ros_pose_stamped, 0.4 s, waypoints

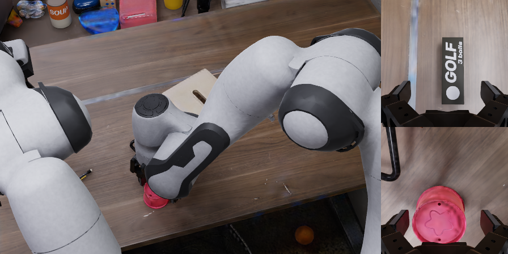R 405 101 35, -1 1 -100, -76 -65 0, 85. L 690 350 131, 2 -34 -94, -100 -1 -2, 85. Camera -278 229 1212, 58 -18 -80, -29 -96 0
right_pose: {position: {x: 0.4046, y: 0.1012, z: 0.0355}, orientation: {x: -0.909, y: 0.417, z: 0.006, w: 0.001}}
right_gripper: {position: 0.0849}
left_pose: {position: {x: 0.6900, y: 0.3504, z: 0.1313}, orientation: {x: 0.698, y: -0.696, z: 0.130, w: 0.113}}
left_gripper: {position: 0.0847}

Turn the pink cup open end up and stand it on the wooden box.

right_pose: {position: {x: 0.4082, y: 0.1062, z: 0.0291}, orientation: {x: -0.905, y: 0.424, z: 0.003, w: 0.000}}
right_gripper: {position: 0.0850}
left_pose: {position: {x: 0.6773, y: 0.3511, z: 0.1570}, orientation: {x: 0.695, y: -0.696, z: 0.124, w: 0.126}}
